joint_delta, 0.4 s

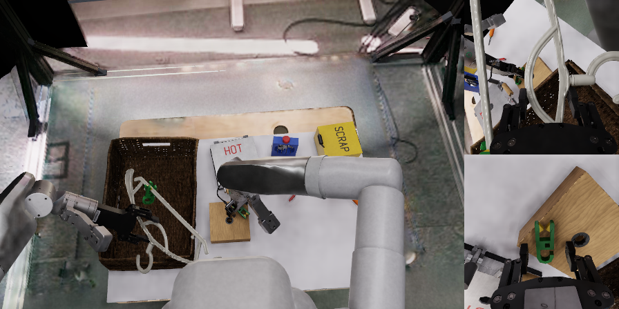R joints 83 16 -113 -85 -42 -51 45, 370 -28 61, -1 1 -100, -65 76 1, 46. L joints -90 79 114 -98 -37 -52 -64, 280 201 236, -21 -83 -51, -70 49 -51, 48. Camera 14 -5 1238, 41 -1 -91, -7 -100 -2

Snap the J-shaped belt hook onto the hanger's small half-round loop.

R498491483512485508481500 L500500500500500500500461
